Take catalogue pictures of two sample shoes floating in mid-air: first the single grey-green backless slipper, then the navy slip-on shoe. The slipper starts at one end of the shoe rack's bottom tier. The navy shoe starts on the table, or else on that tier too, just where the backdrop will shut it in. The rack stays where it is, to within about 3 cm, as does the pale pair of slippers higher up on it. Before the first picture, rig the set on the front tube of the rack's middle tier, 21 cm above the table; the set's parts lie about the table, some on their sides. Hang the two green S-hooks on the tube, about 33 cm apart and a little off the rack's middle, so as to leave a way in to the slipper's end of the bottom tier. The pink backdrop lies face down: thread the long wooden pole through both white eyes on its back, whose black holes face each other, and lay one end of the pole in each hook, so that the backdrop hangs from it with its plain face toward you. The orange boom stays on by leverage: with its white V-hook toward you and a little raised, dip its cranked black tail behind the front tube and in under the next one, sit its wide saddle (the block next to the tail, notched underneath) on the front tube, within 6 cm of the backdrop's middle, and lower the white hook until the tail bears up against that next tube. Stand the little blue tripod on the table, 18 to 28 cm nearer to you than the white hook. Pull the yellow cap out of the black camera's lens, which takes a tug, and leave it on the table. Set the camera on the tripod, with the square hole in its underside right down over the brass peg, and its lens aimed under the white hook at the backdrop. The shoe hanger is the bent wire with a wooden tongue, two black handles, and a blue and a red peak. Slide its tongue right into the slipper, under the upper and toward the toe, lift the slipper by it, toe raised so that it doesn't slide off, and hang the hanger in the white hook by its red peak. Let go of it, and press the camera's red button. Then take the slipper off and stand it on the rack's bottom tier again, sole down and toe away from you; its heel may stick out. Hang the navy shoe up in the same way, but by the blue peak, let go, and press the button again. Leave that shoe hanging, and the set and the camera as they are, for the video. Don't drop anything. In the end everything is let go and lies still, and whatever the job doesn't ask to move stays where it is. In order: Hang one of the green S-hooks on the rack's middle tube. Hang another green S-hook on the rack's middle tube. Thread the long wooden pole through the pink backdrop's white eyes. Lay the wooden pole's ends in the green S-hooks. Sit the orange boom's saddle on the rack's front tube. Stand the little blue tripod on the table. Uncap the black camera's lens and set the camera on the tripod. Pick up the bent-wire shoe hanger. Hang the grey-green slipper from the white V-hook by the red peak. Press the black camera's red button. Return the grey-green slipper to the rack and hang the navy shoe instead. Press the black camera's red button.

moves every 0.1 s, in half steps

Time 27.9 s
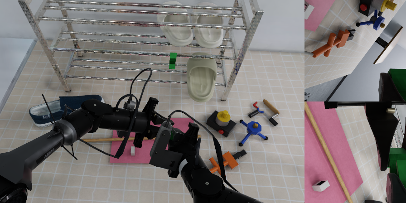C554 R513640323482552583534424555022 L512647333587548514534424555021

R500500500500500500480
R500500500500500500480
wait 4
L500500500500500500520
L502500500500500500520
L500500500500500500516
hold
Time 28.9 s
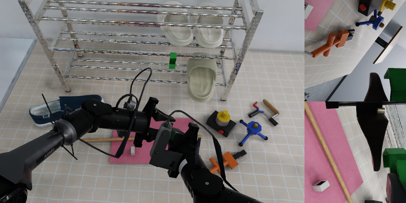C554 R513640323482552583534424555022 L512647333587548514533423555040

hold
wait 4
R504502502497504506490 L488494497
R510502503491510513490 L473488495
R519506506485522528490 L452478487509504505500
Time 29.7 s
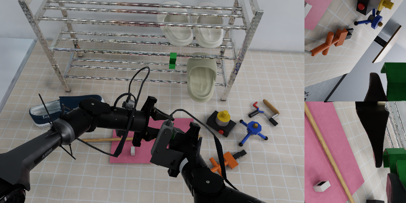C554 R513640323483553583536425555022 L511645333587547514533423555040

R525508505478534538490 L433472479515508511500
R531508507469546551490 L438486466536522522500
R535508506466552560490 L450500459554532533500
R535510504463556566490 L465512457568542539500
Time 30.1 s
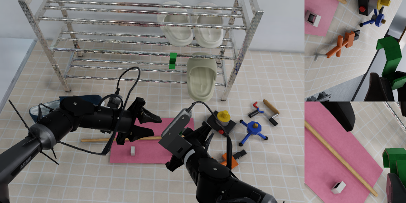C554 R518642325487562578569449552022 L501641329583553515546418533040

R532510501463558568490 L472518461575546541500
R528504499463560570490 L474516466577548542500
R522498498465558570490 L473514475579546540500
R518492496467558570490 L474508483579546540500
